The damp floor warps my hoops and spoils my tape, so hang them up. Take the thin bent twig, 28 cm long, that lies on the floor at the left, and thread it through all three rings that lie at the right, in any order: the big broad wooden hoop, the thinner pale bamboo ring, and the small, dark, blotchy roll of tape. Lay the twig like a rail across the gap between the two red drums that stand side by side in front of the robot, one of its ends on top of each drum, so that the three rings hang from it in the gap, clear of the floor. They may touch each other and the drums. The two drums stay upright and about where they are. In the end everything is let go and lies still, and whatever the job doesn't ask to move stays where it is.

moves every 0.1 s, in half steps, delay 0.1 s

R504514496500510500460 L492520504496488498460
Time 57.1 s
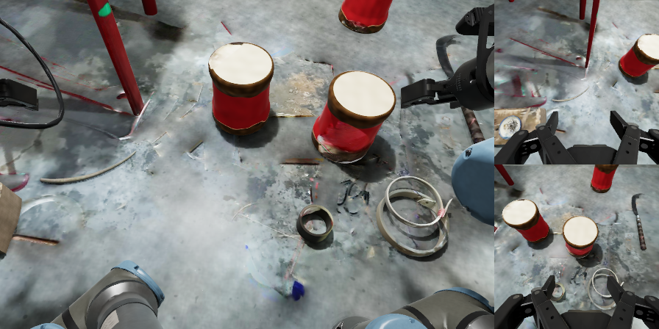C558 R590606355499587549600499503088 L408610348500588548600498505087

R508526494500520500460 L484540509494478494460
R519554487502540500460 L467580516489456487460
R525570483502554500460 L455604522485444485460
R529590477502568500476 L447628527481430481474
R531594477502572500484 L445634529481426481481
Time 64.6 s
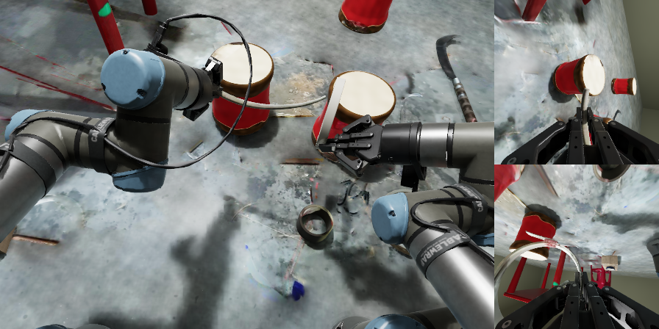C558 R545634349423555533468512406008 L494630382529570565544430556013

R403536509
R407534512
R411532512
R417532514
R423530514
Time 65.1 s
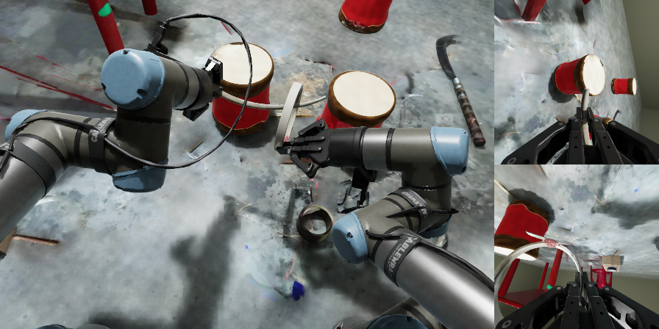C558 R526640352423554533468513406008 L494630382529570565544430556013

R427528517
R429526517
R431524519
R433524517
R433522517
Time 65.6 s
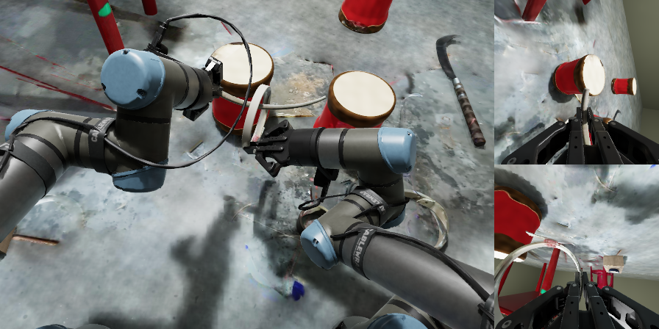C558 R508647356423554533468513406008 L494630382529570565544430556013

R445518515
R455514514
R478508507
R490504502
hold
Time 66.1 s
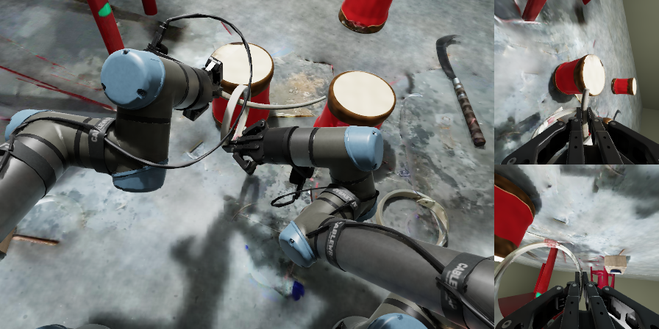C558 R499650358423554533468513406008 L494630382529570565544430556013

hold
R504502500500500502523
R504502498500500502523
R504502500500500500523
R502502500500500498511
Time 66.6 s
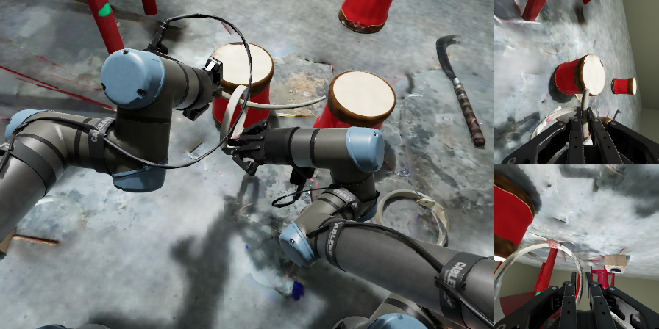C558 R499650358422554533468512406030 L494630382529570565544430556013

hold
hold
hold
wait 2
R518498493
R537496486
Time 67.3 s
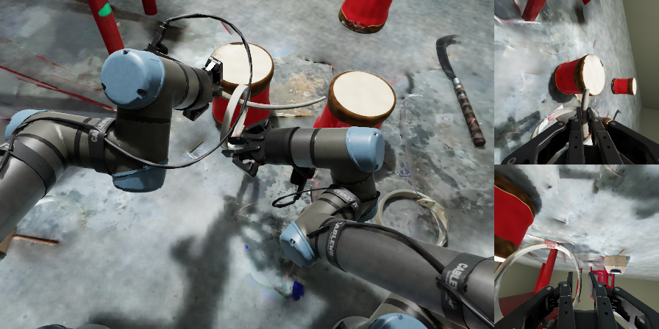C558 R500650358423554533469513406030 L494630382529570565544430556013

R574496469
R594496460
R619496450
R629496444
R637496441
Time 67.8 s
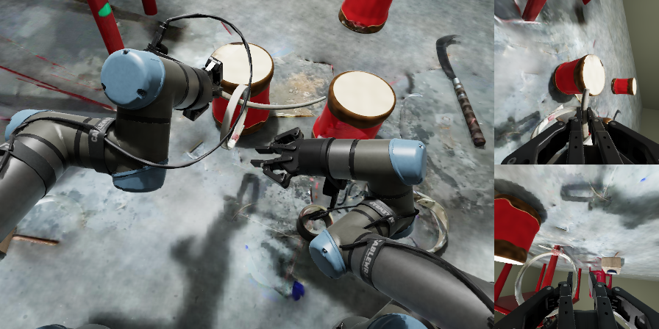C558 R522648348423554533469513406030 L494630382529570565544430556013

R637496441498502498500
R637514447489506483500
R636530452479510469500
R626548468470514453500
R613556477465516444500
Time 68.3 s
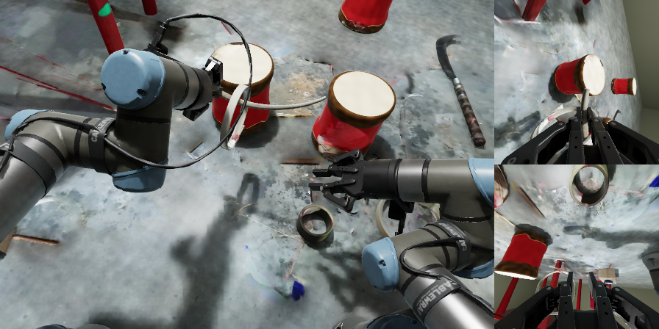C558 R553653337435570530465508407030 L494630382529570565544430556013

R605562483463516438500
R603562483463516438500
R605562483463518440500
R603562483461518440500
R603562483461518440500
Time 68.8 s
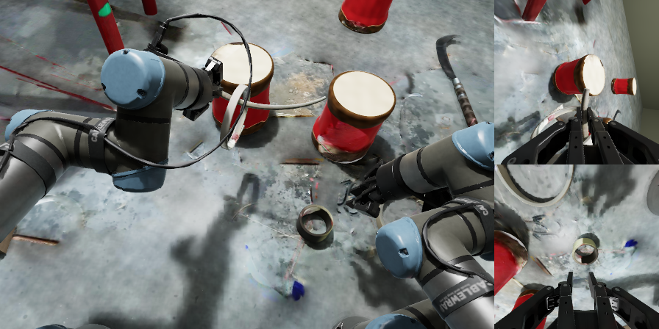C558 R575666333476596512455500411030 L494630382529570565544430556013

R603560483461516440500
R603558483463518440500
R599556483463516442500
R585550486468514450500
R573542487474512459500
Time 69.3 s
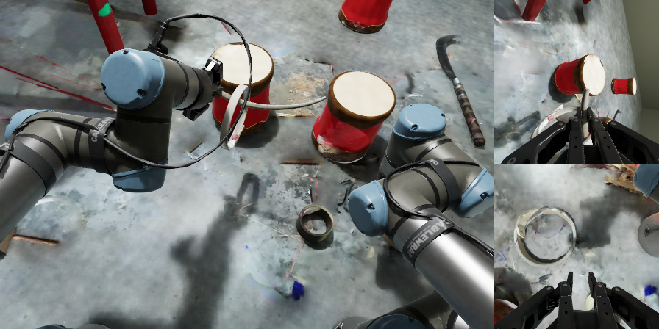C558 R600681329526594479442498418030 L494630382529570565544430556013

R550528492481510471500
R536520494487508477500
R516510497492504490500
R508504498
hold
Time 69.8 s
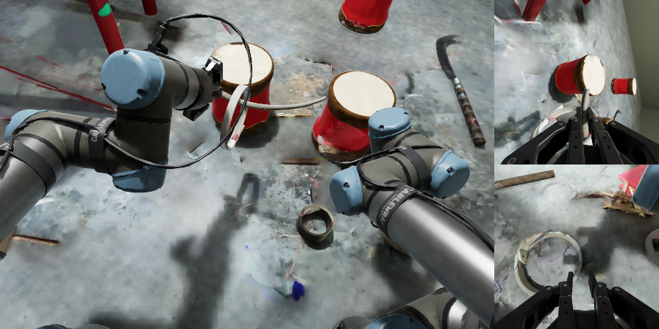C558 R608685328539587469438500421030 L494630382529570565544430556013

hold
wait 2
R508520490
R517538483
R534570470
R542584464
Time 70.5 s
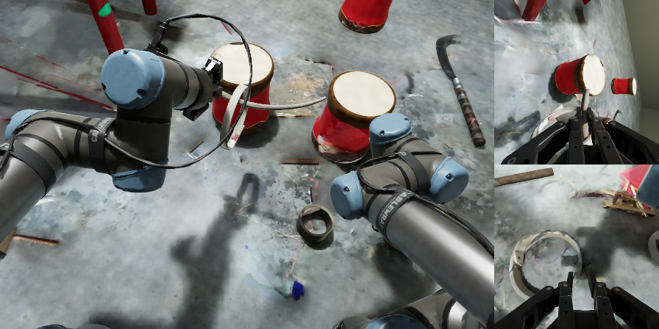C558 R610691325539587469438500422030 L494630382529570565544430556013

R540582466
R531564473
R521546483
R519538485
R510522492
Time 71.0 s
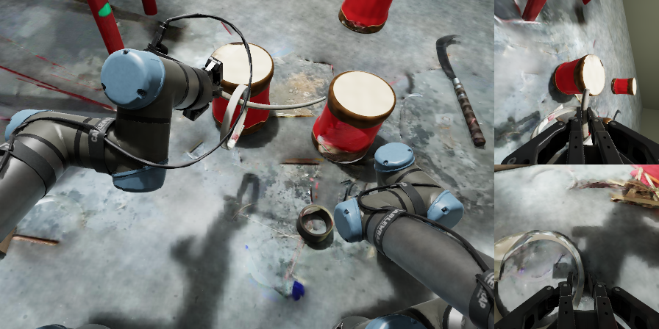C558 R617704320539587469438500422030 L494630382529570565544430556013

R506510494
hold
hold
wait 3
R500500500502498500470
R500500500500498500470
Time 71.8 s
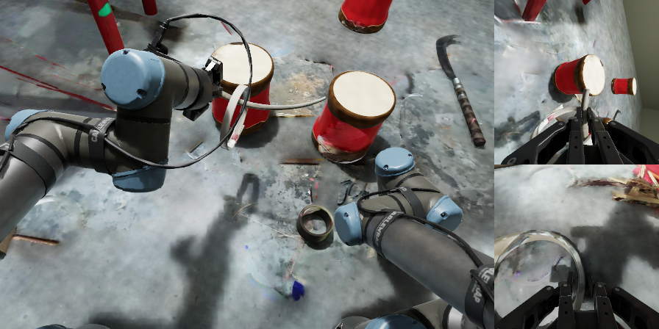C558 R618706319539587469438500422029 L494630382529570565544430556013

R498498500500500500472
R498498502500500500488
R498476502500500500488
R498456502500500500488
R482416507506498510490
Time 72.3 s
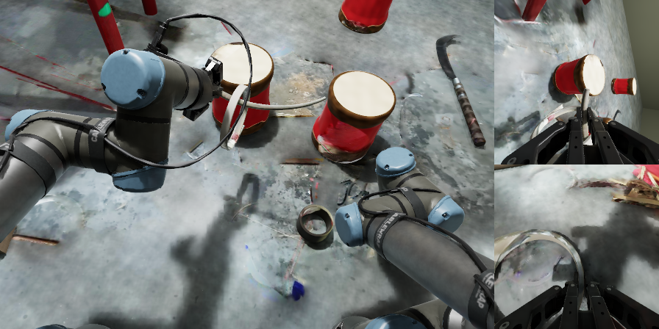C558 R618703319539587469438500421012 L494630382529570565544430556013

R465392510513496523490
R433376521524492543490
R413378524529490557490
R398382529533488566490
R396382531533488566490
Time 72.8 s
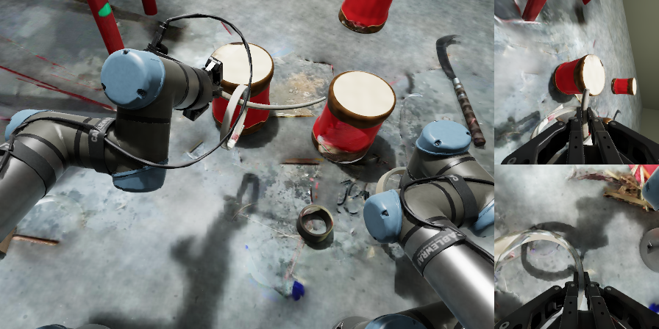C558 R605679322513598484443495418012 L494630382529570565544430556013

R394388537533488566490
R392388541533488566490
R390394545533488566490
R388394547535488566490
R388398549533488566490
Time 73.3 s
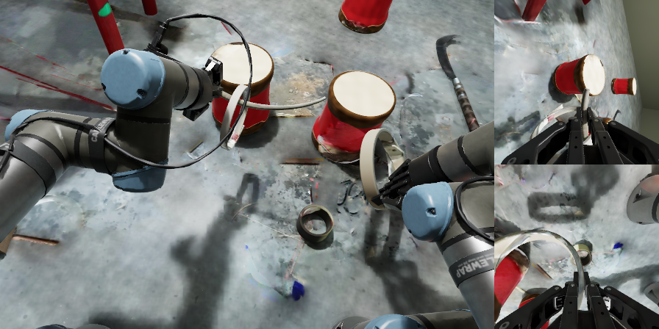C558 R580654331462592509456490411012 L494630382529570565544430556013

R390402549533488564490
R404418543527490553490
R416430536524492547490
R443452525514494533490
R457468518511494525490
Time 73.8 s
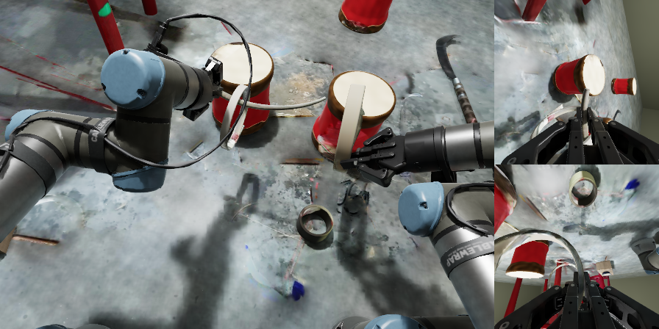C558 R556633342423560523468495406012 L494630382529570565544430556013

R482484509506498510490
R492494504
hold
hold
hold
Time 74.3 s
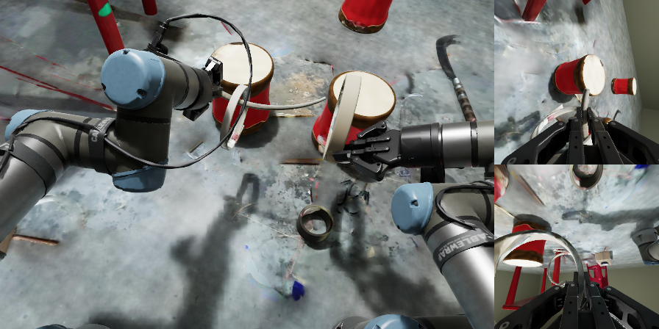C558 R554631343420556524469496405012 L494630382529570565544430556013

R478506501
R458512504
R426522508
R411528512
R399532511498500500490
R403530511
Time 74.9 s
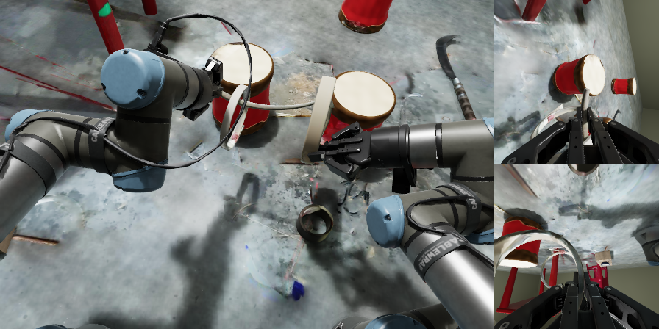C558 R538636345420556524469496405012 L494630382529570565544430556013

R407530512
R413532514
R419534512
R425534512
R429534513
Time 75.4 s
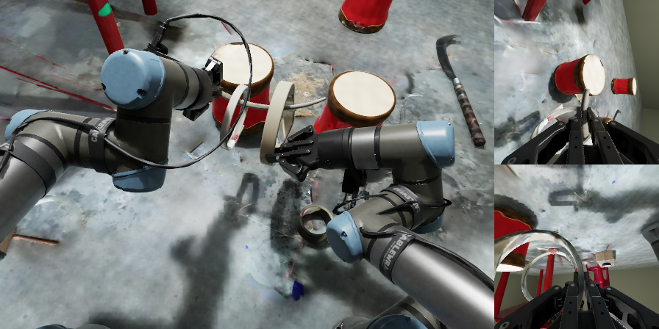C558 R518643347420556524469495405012 L494630382529570565544430556013

R433534513
R445528509
R458522508
R478510505
R490504504
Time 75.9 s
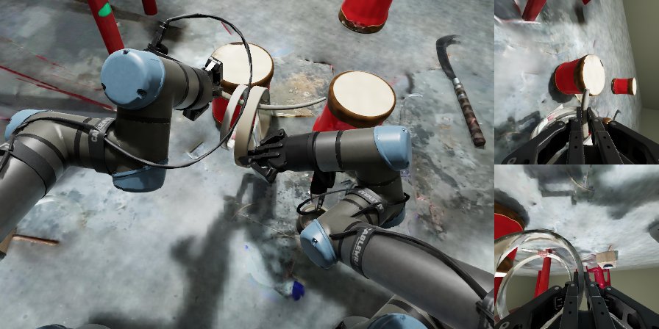C558 R507649349420556523469495405012 L494630382529570565544430556013

hold
hold
R502498500500500500518
R504496500500500500518
R504498500500500500518
